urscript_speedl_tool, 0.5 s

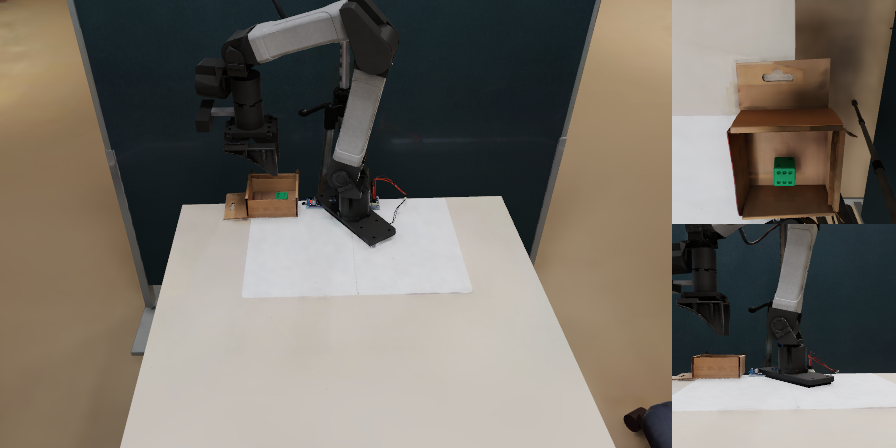R -127 675 1091, 1 100 0, -2 0 100, 64. Camera 787, 0 61 79, 100 0 0

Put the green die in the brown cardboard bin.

speedl(in_tool([0.000, 0.000, -0.009, -0.01, -0.02, 0.00]), a=5)
rq_move(0)
